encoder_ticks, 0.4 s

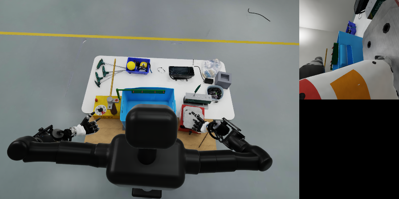R joints 18 -70 41 108 40 -32 -21, 354 -282 180, 85 49 -17, -5 -25 -97, 90, tips -41 101 189, -35 204 195, -47 126 145, -65 132 133, -87 137 128. L joints -34 97 3 -110 -56 -26 19, 277 319 272, 85 -50 15, 11 -10 -99, 89, tips 33 80 193, 34 197 203, 41 119 149, 61 124 139, 84 127 136. Camera -169 -10 1284, 50 2 -87, 6 -100 2
2258,1247,2516,3282,2503,1683,1806,90,-41,101,189,-35,204,195,-47,126,145,-65,132,133,-87,137,128,1662,3149,2087,800,1410,1748,2268,89,33,80,193,34,197,203,41,119,149,61,124,139,84,127,136

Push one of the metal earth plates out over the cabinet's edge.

2243,1167,2537,3273,2547,1761,1748,75,-41,104,189,-36,201,197,-47,126,145,-65,132,133,-87,137,128,1662,3149,2087,800,1410,1748,2268,94,33,81,193,34,197,203,41,119,149,61,124,139,84,127,136
